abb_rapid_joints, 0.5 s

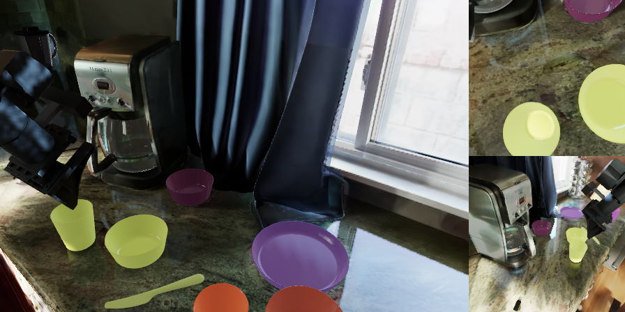R joints 21 100 103 -61 1 10, 371 147 153, 50 17 -85, 20 -98 -8, 74. Camera 233 -391 474, 66 58 -47, 66 -75 0
MoveAbsJ [21.0,100.1,102.9,-61.2,1.1,10.5], vmax, fine, tool0;
g_MoveTo 74.0;

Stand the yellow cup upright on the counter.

MoveAbsJ [21.0,100.8,104.2,-63.9,1.0,11.0], vmax, fine, tool0;
